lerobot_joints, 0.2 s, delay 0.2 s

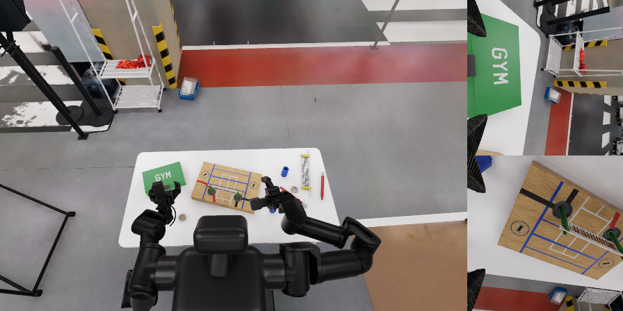R joints -29 -70 53 -149 29 56 50, 421 -197 187, 58 20 -79, 77 17 61, 95. L joints 11 18 9 -139 44 56 41, 477 316 175, 85 23 -48, 27 -96 1, 95. Camera -108 -42 1327, 55 -1 -84, -2 -100 -1
{"right_j1.pos": -29.4, "right_j2.pos": -70.1, "right_j3.pos": 52.6, "right_j4.pos": -149.3, "right_j5.pos": 29.0, "right_j6.pos": 55.8, "right_j7.pos": 50.1, "right_grip.pos": 100, "left_j1.pos": 11.5, "left_j2.pos": 18.4, "left_j3.pos": 9.1, "left_j4.pos": -139.2, "left_j5.pos": 44.4, "left_j6.pos": 56.5, "left_j7.pos": 40.5, "left_grip.pos": 100}

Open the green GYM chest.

{"right_j1.pos": -37.5, "right_j2.pos": -70.2, "right_j3.pos": 55.4, "right_j4.pos": -143.6, "right_j5.pos": 31.2, "right_j6.pos": 41.9, "right_j7.pos": 60.9, "right_grip.pos": 100, "left_j1.pos": 6.3, "left_j2.pos": 17.4, "left_j3.pos": 10.8, "left_j4.pos": -137.4, "left_j5.pos": 51.8, "left_j6.pos": 62.5, "left_j7.pos": 48.6, "left_grip.pos": 100}
